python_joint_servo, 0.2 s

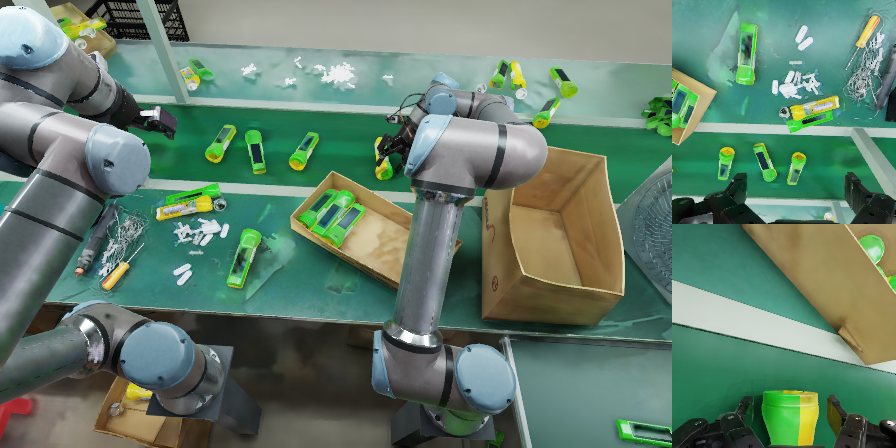R joints 82 -43 67 -88 -66 -22, 680 -157 38, -33 45 -83, -7 86 50, 70. L joints 73 -126 112 -102 -82 -16, 372 370 420, 46 1 -89, -3 100 0, 88. Camera -176 -35 936, 57 3 -82, 7 -100 1
right.servo_j([1.427, -0.748, 1.177, -1.544, -1.158, -0.387])
right.gripper.move(0.070)
left.servo_j([1.272, -2.193, 1.951, -1.773, -1.428, -0.280])
left.gripper.move(0.088)

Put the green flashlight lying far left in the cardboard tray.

right.servo_j([1.431, -0.746, 1.187, -1.555, -1.157, -0.383])
